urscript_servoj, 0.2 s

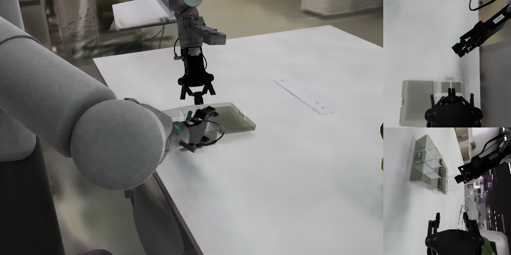R joints 66 56 -113 -115 -4 25 -23, 437 -85 126, 76 56 -34, 37 5 93, 58. L joints -91 29 103 -77 -50 38 -53, 463 25 136, -4 -43 -90, -100 -5 6, 1. Camera 82 -830 613, 34 79 -51, 92 -39 0
servoj([1.1468, 0.9807, -1.9761, -1.9992, -0.0752, 0.4327, -0.3995]) # right
rq_move(44) # right
servoj([-1.5827, 0.4995, 1.8043, -1.3376, -0.8750, 0.6675, -0.9178]) # left
rq_move(252) # left

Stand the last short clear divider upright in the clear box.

servoj([1.1616, 1.0262, -1.9642, -1.9716, -0.0348, 0.3306, -0.3801]) # right
servoj([-1.5915, 0.5182, 1.8269, -1.3690, -0.8429, 0.6487, -0.9085]) # left
rq_move(255) # left
